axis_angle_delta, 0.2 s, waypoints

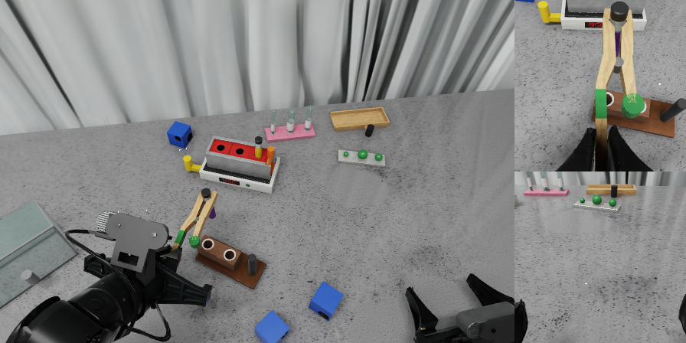R 179 -283 55, 97 6 -25, 7 -100 3, 100. L 253 143 152, 69 -32 -65, -40 -92 3, 8. Camera 8 50 657, 60 -8 -80, -14 -99 0

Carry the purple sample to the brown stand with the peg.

right position: 0.0 0.0 0.0; rotation: -0.98 0.08 -0.18 0.1
left position: -1.4 0.7 -2.0; rotation: 0.77 0.60 -0.20 2.5; gripper: 0.0
